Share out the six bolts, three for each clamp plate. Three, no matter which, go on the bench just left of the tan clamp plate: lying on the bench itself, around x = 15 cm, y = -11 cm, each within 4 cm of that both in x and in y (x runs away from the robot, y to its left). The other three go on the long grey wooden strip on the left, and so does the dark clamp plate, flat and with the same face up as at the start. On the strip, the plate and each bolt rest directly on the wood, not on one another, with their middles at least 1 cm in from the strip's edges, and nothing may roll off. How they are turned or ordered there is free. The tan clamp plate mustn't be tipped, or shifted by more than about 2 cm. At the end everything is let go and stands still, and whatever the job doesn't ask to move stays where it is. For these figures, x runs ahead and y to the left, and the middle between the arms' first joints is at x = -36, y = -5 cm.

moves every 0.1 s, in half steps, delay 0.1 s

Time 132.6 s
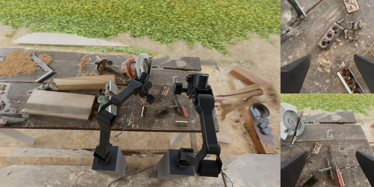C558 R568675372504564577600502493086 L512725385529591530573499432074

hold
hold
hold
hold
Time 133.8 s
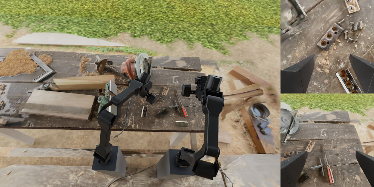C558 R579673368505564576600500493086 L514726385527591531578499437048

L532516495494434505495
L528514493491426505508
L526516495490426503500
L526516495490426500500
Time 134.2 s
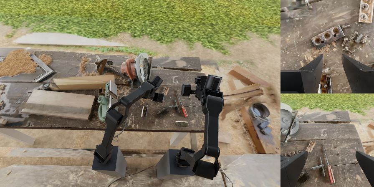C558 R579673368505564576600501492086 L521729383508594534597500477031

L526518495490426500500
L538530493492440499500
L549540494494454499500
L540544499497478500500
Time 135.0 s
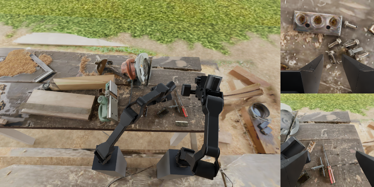C558 R579673368506564577600501492086 L531741383490596528596502529031

L500504503498500501469
L500502503500500500483
hold
hold
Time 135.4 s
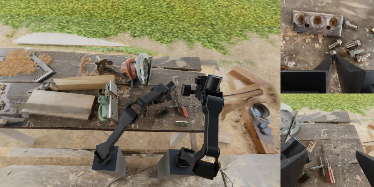C558 R579673368506564577600501492086 L531742383490596528596502529005

hold
L501478492
L503458485
L493414475506500501496
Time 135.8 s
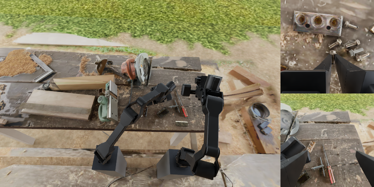C558 R579673368506564577600501492086 L531740382490596527596502529005

L484384467508500501496
L451380473510500503496
L425390480510502503496
L404412492508526501496
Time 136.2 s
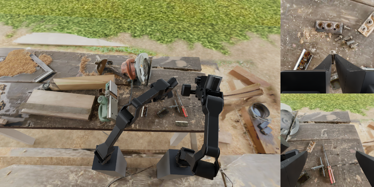C558 R579673368506564577600501492086 L526718377489594532596502528005

L398426497507554502496
L400442500506570501496
L406452503504574499496
R486514511498498501500 L407462505503566498496
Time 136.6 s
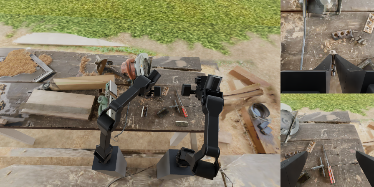C558 R579673368506564577600501492086 L506703376502592539600501492005

R470528524498494501500 L407464505503556498496
R447556542490472500500 L431476503502532499496
R429576556482452499500 L456482502502514499496
R430578553476436496460 L482494499
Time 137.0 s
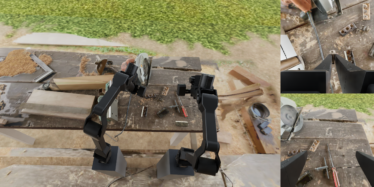C558 R571681374496568574600501504086 L489697378516591537592500461005

R438570547475432494460 L494496499
R447562539477430490460
R449560535477430487477
R452560530479430486500
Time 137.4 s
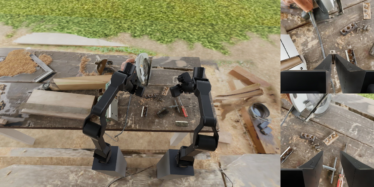C558 R559695382469580552587502549029 L488696377517591537592500460005

R457560529481430482500
R458560531484430480500
R458564531485430478500
R458576533489432476500
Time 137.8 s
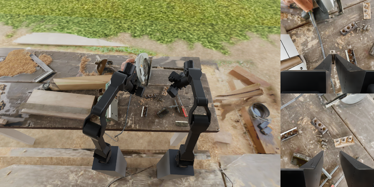C558 R550708388460589522553503585027 L488696377517591537592500460005

R457584536491430476500
R459588535494444479500
R461590531498458484500
R471566525501478492500
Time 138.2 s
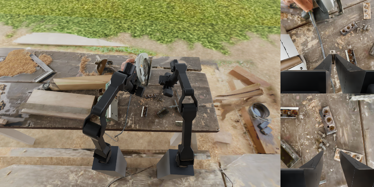C558 R542725394468595500512504599027 L488696377517591537592500460005

R482540516500492497500
R493516508
R500504503
hold
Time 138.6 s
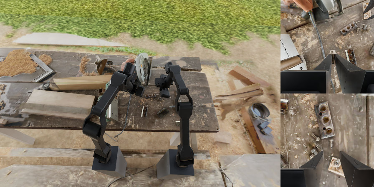C558 R539733397470595498506504600027 L488696377517591537592500460005

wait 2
R491520502 L475500497500498500496
R485540504 L452502494500496500496
R480546503 L409500491500480500496
R481544502 L378500487500466500496
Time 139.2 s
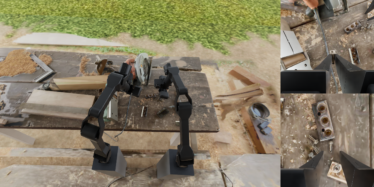C558 R537738397470595498506504600027 L481696377515591537593499463005

R488530501 L359504486500448500496
R494520499 L358504485503438500496
R497508500500500500472 L360508483503428500496
R500504500500500500472 L361508482503424500496
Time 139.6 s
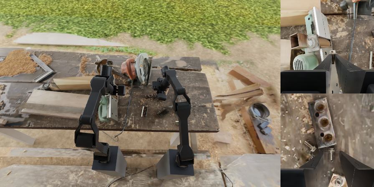C558 R534743397470595498506503600020 L454696374501591541600499499005

R500502500500500500486 L361512482500426500496
R502502499499500498495 L361514482500430500496
R503488498499500498495 L361520482500444500496
R506474498500500500495 L361524482500454500496
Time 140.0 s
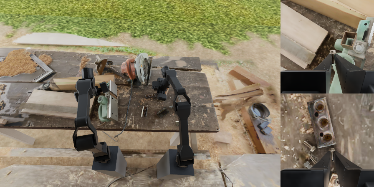C558 R535743398470595499506503600004 L425699370480591537588500548005

R512454499 L363532481499468498496
R519440498 L365540481495480497496
R517452499 L371552482490488490496
R510468497 L375560481486488488496
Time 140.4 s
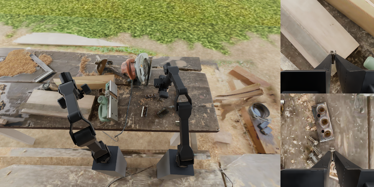C558 R537734397470596498506504600004 L398706366475592530576500565005

R504488499 L396568485489490489496
R501494502 L413570487491494492496
L441554490495498497496
L463536496
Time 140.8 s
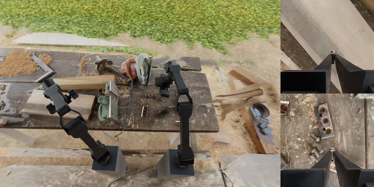C558 R538731397470595498506504600004 L378720362480596521571500570005

L486514498
L497506500
hold
hold
